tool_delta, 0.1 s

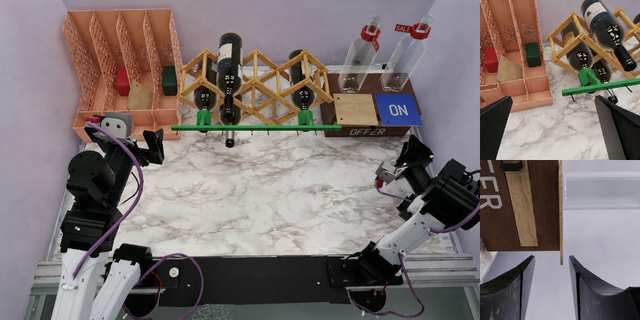R 500 818 520, -28 1 96, 2 -100 2, 35. L -219 605 418, 18 2 98, 98 -1 -17, 85. Camera 941, 0 87 49, 100 0 0

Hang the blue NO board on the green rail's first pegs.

R499499538500500500499 L505500500499502502501
